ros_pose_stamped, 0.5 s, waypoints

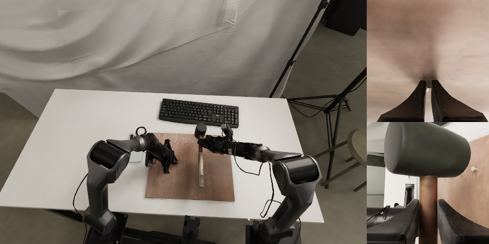R 339 -56 131, 37 81 -46, 2 -50 -86, 19. L 287 66 24, 2 -47 -88, 100 6 -1, 6. Camera -104 15 946, 56 2 -83, 5 -100 1
right_pose: {position: {x: 0.3387, y: -0.0560, z: 0.1309}, orientation: {x: -0.850, y: 0.085, z: -0.170, w: 0.491}}
right_gripper: {position: 0.0186}
left_pose: {position: {x: 0.2874, y: 0.0660, z: 0.0239}, orientation: {x: 0.666, y: 0.706, z: -0.169, w: 0.172}}
left_gripper: {position: 0.0055}

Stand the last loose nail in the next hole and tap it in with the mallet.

right_pose: {position: {x: 0.3376, y: -0.0627, z: 0.1249}, orientation: {x: -0.855, y: 0.094, z: -0.166, w: 0.482}}
right_gripper: {position: 0.0000}
left_pose: {position: {x: 0.2861, y: 0.0645, z: 0.0440}, orientation: {x: 0.887, y: 0.398, z: -0.086, w: 0.218}}
left_gripper: {position: 0.0000}
